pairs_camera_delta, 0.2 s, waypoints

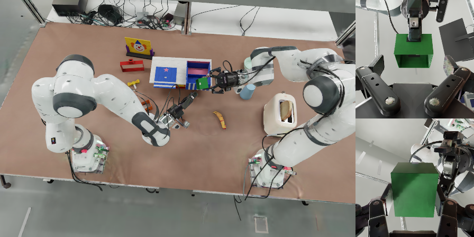R 140 -183 1041, -98 16 -10, 15 98 11, 54. L 89 -135 1041, 71 -71 1, -11 -10 99, 85. Camera 1190, 2 -40 -92

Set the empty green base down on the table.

R: position x=+0 y=+0 z=+0 rotation rx=+0.1 ry=+0.0 rz=+0.0 grip=-40 | L: position x=+9 y=-8 z=+1 rotation rx=+0.0 ry=-0.1 rz=+0.0 grip=+1
